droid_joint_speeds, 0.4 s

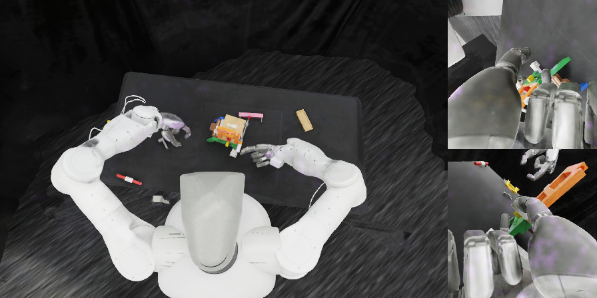R joints 78 -43 -36 76 26 30 -16, 393 -96 107, -19 97 15, -2 -16 99, 24, tips -44 -79 198, -42 -109 197, -24 -78 98, -3 -82 92, 18 -87 80. L joints 120 -38 -63 87 -64 10 28, 427 166 162, -40 -21 -89, 84 -48 -26, 34, tips -46 72 198, -46 115 198, -25 75 101, -5 78 96, 15 80 86. Camera 42 -27 1288, 30 1 -96, 2 -100 -1

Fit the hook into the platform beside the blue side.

[0.00, 0.00, 0.00, 0.00, 0.00, 0.00, 0.00, 0.72, 0.000, 0.000, 0.000, 0.000, 0.000, 0.000, 0.000, 0.000, 0.000, 0.000, 0.000, 0.000, 0.000, 0.000, 0.000, -0.10, -0.08, 0.07, -0.05, -0.32, -0.13, 0.06, 0.66, 0.000, 0.000, 0.000, 0.000, 0.000, 0.000, 0.000, 0.000, 0.000, 0.000, 0.000, 0.000, 0.000, 0.000, 0.000]
